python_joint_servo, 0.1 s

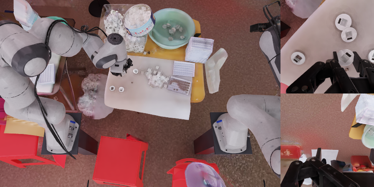R joints -3 -62 -8 -160 -2 127 -10, 352 -524 396, 48 2 -88, -3 100 1, 87. L joints -11 10 -35 -146 11 153 86, 306 133 63, 0 -1 -100, 60 -80 1, 32. Camera -265 11 1217, 36 2 -93, 0 -100 -2
right.servo_j([-0.057, -1.090, -0.131, -2.792, -0.041, 2.212, -0.174])
right.gripper.move(0.087)
left.servo_j([-0.196, 0.172, -0.612, -2.546, 0.195, 2.674, 1.503])
left.gripper.move(0.032)

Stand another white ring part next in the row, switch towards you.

left.servo_j([-0.226, 0.149, -0.612, -2.567, 0.154, 2.669, 1.256])
left.gripper.move(0.000)
